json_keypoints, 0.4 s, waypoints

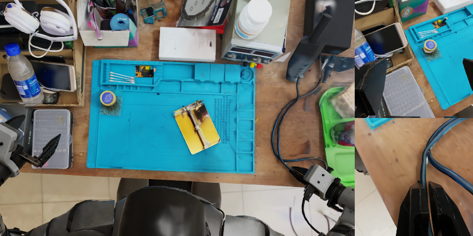R 121 -331 14, 34 62 -71, 87 -49 -1, 6. L 160 281 217, 73 -32 -60, -36 -93 5, 80. Camera 152 15 853, 9 -2 -100, 10 -99 3
{"right": {"points": [79.8, -404.6, 99.0, 109.2, -324.4, 13.7, 132.0, -337.1, 13.6]}, "left": {"points": [72.1, 318.8, 289.6, 142.0, 234.3, 219.9, 178.1, 327.2, 214.9]}}

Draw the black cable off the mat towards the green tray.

{"right": {"points": [81.4, -405.0, 99.4, 104.3, -321.3, 14.2, 139.2, -340.5, 14.0]}, "left": {"points": [72.1, 318.7, 289.7, 142.0, 234.3, 220.0, 178.2, 327.2, 215.1]}}
